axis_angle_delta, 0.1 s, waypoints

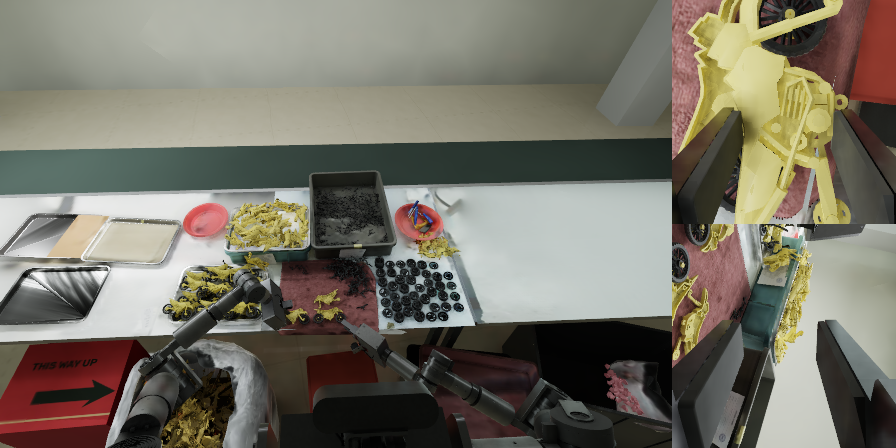R 456 -14 151, 71 68 -18, -2 27 96, 28. L 552 190 51, 6 -37 -93, -98 -19 1, 34. Camera -98 61 1214, 69 -4 -72, -5 -100 1

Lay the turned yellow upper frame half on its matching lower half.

right position: 0.0 0.0 0.0; rotation: -0.21 -0.86 0.46 0.2; gripper: 2.8
left position: 0.0 -0.1 0.0; rotation: -0.01 -0.34 0.94 0.6; gripper: 2.9
